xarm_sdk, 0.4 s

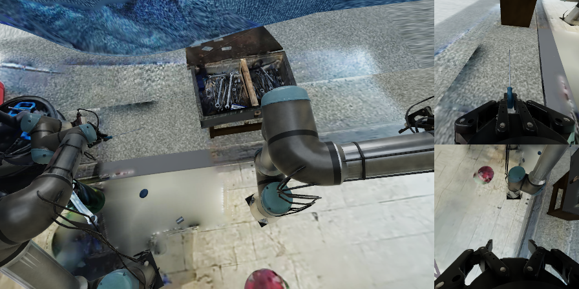R -63 -709 419, 0 18 -98, 100 -1 0, 87. L 644 218 56, -7 -52 -85, -99 14 0, 16. Camera -24 -44 1083, 34 -18 -92, -47 -88 0
right.set_servo_cartesian([-62.7, -708.9, 418.8, -179.7, -10.4, 89.1])
right.set_gripper_position(845)
left.set_servo_cartesian([644.2, 218.0, 56.4, 180.0, -31.5, -98.0])
left.set_gripper_position(159)

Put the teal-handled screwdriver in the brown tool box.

right.set_servo_cartesian([-62.9, -709.0, 418.8, -179.7, -10.4, 89.1])
left.set_servo_cartesian([638.8, 215.2, 73.7, 180.1, -31.4, -98.1])
left.set_gripper_position(1)
